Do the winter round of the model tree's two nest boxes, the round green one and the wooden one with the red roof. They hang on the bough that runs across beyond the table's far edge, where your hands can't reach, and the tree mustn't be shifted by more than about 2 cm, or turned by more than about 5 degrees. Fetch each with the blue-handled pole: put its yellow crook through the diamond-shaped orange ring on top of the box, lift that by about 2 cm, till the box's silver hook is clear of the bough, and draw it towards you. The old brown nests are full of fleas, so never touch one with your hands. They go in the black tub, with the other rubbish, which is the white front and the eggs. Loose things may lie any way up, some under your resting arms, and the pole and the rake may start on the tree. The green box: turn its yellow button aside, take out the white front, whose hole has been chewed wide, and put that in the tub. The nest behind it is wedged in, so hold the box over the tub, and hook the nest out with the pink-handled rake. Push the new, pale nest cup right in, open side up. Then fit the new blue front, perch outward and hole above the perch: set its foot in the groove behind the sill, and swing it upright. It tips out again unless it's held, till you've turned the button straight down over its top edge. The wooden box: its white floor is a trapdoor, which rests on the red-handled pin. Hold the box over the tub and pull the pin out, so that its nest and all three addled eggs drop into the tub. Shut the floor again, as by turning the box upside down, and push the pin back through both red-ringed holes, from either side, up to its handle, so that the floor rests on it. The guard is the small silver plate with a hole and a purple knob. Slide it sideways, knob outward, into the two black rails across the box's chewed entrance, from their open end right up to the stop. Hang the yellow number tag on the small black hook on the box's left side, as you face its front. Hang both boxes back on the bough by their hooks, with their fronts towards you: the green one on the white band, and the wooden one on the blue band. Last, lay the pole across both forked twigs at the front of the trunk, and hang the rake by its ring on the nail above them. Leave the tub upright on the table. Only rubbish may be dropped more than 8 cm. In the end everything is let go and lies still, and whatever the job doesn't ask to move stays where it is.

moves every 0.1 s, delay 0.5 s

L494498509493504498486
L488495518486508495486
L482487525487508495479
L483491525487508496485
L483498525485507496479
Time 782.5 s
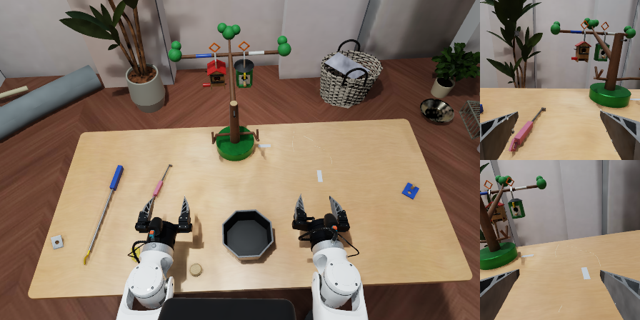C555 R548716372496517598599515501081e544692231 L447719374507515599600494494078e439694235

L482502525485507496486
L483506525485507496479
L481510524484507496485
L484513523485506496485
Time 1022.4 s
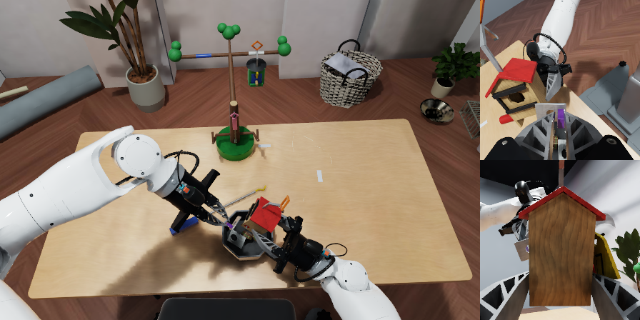C555 R506690342420454538543499590049e581685249 L490681334568569474444527422007e388632297

Re495503496 L502498500
L501498501
L501498500
L501498500
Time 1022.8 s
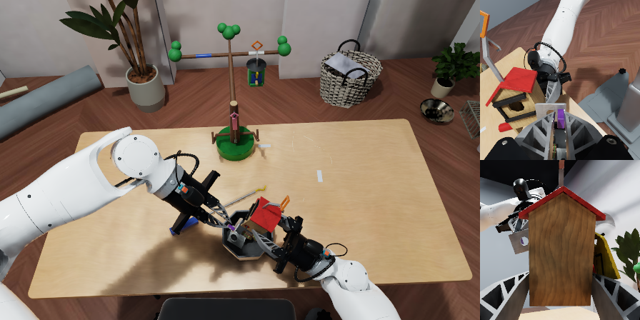C555 R506691342420454538543499590049e580685249 L491679332570566473444526421007e388632296

L501498501
hold
hold
hold
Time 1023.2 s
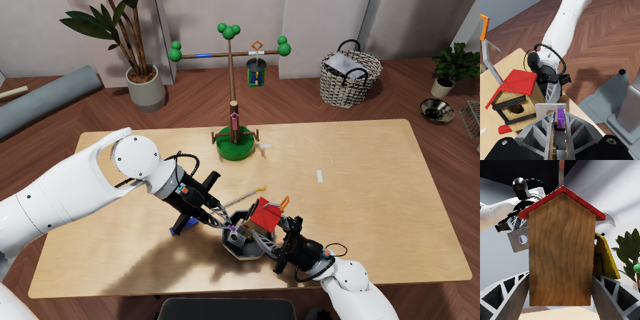C555 R506690342420454538543499590049e579685248 L491679332570566473444526421007e388632296

hold
L503501499499499499494
L506502498
L505502497
L505502496500500499494
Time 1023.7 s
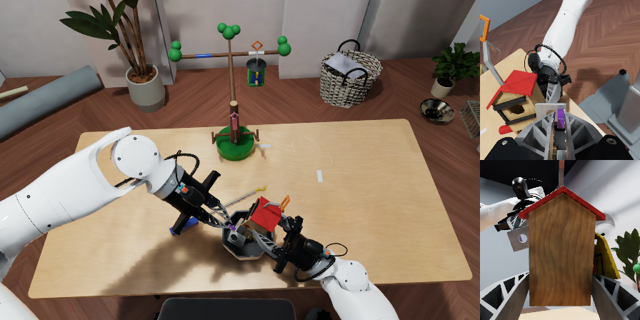C555 R506690342420454538543499590049e579685248 L491678332570566473444527421007e388632296

L506502497
L504502497
L503502500500500499494
L503502503
L503502502
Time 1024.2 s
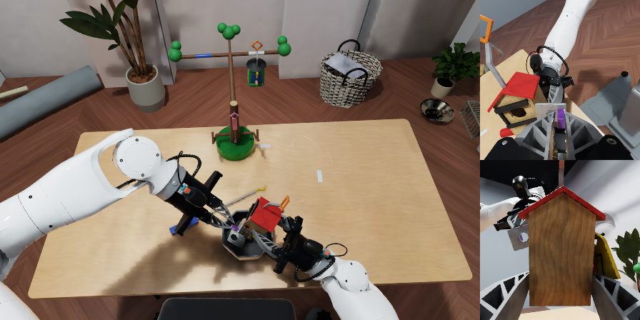C555 R506690342420454538543499590049e579685248 L493679332572565473446527420007e388632297

L503503500
L502503500497499502494
L501503500494498503494
L502501500492497504494
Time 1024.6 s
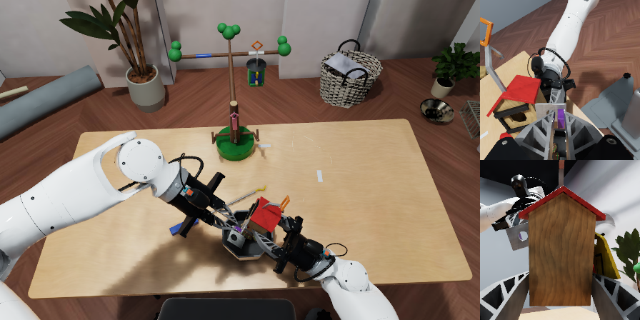C555 R506690342420454538543499590049e579685248 L495679332572564474447528420007e389633297

L502500501491496504494
L503499501491496504494
L503499501491496505494
L503499501491495505494
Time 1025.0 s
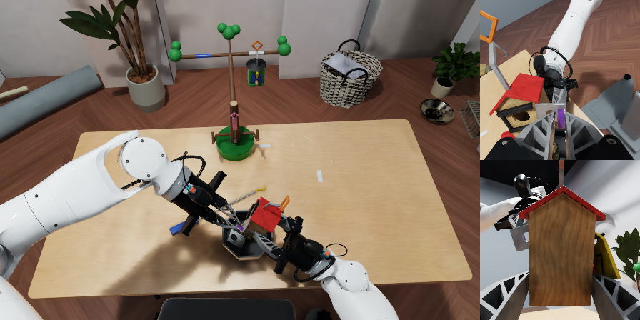C555 R506691342420454538543500590049e579685248 L496679333572564473448523418007e390633299

L504498502491495505494
L504499504495497503494
L504500506
L503500505500499499494
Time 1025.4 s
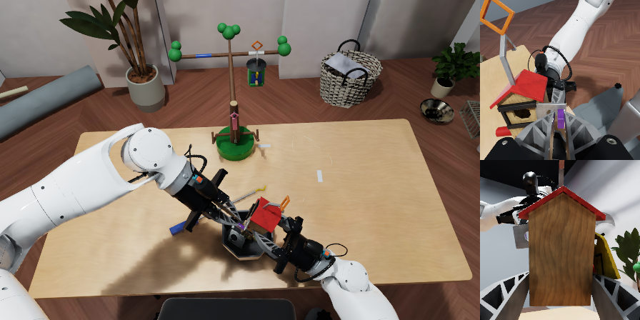C555 R506691342420454538543500590049e579685248 L496679333569565468453508412007e392632301

L503500505
L503500506
L503500505
L504500505
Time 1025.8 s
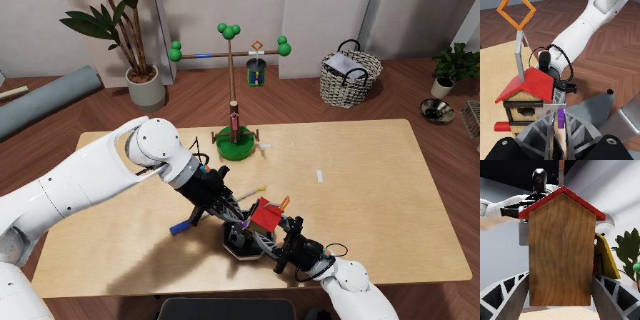C555 R506691342420454538543500590049e579685248 L498678335568565467457499410007e395632304

L504500506
L504500506501500500494
L504500505
L504500506
